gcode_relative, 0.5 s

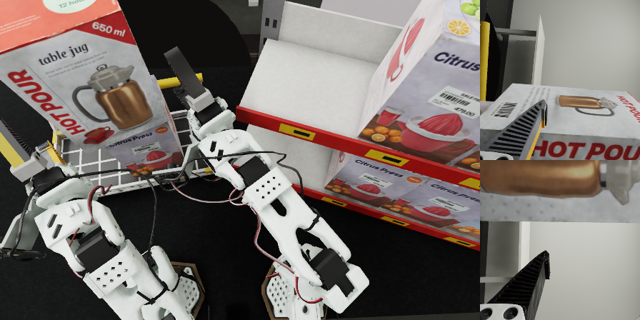R 242 68 286, 79 61 7, -9 1 100, 76. L 156 234 281, 80 60 1, -2 1 100, 73. Camera -3 -10 563, 42 -1 -91, -1 -100 0

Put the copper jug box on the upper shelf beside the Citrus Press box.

T1 G91 G1 X31.5 Y29.9 Z9.4 A-0.1 B-0.2 C0.8 S76.4
T2 G91 G1 X42.4 Y21.0 Z-1.1 A0.3 B-0.4 C-1.6 S74.2
